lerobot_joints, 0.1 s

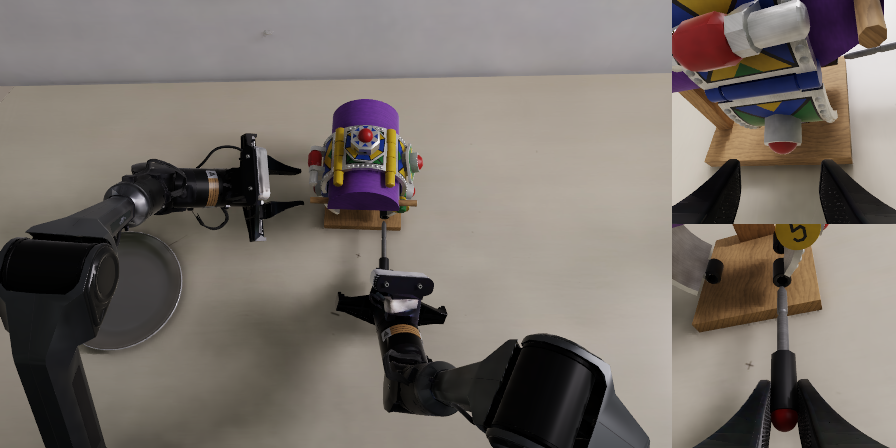R joints 55 118 -39 66 -49 0, 306 -52 46, 84 10 -53, -5 -97 -26, 14. L joints -4 127 -74 97 -54 -26, 444 92 87, 28 -82 -50, -93 -9 -37, 45. Camera 10 -1 872, 43 3 -90, 1 -100 -3
{"right_j1.pos": 55.4, "right_j2.pos": 117.6, "right_j3.pos": -38.8, "right_j4.pos": 66.4, "right_j5.pos": -49.2, "right_j6.pos": -0.4, "right_grip.pos": 15, "left_j1.pos": -4.4, "left_j2.pos": 127.2, "left_j3.pos": -73.9, "left_j4.pos": 96.5, "left_j5.pos": -54.1, "left_j6.pos": -26.3, "left_grip.pos": 45}

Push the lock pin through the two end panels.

{"right_j1.pos": 55.0, "right_j2.pos": 117.7, "right_j3.pos": -39.1, "right_j4.pos": 66.1, "right_j5.pos": -49.0, "right_j6.pos": -0.7, "right_grip.pos": 0, "left_j1.pos": -4.4, "left_j2.pos": 127.2, "left_j3.pos": -73.9, "left_j4.pos": 96.5, "left_j5.pos": -54.1, "left_j6.pos": -26.3, "left_grip.pos": 46}
